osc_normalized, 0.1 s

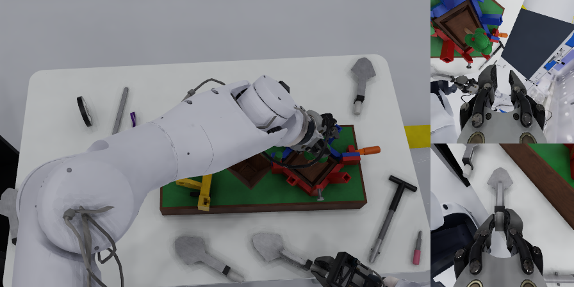R 243 -160 42, 46 73 -51, 84 -54 -1, 17. L 467 -174 244, 12 -66 -74, 39 -66 65, 23. Camera 139 72 1019, 39 -2 -92, -6 -100 0

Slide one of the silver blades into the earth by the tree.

[0.047, -0.041, 0.114, 0.002, 0.007, 0.004, 1.00, 0.000, 0.000, 0.000, 0.000, 0.000, 0.000, 0.57]
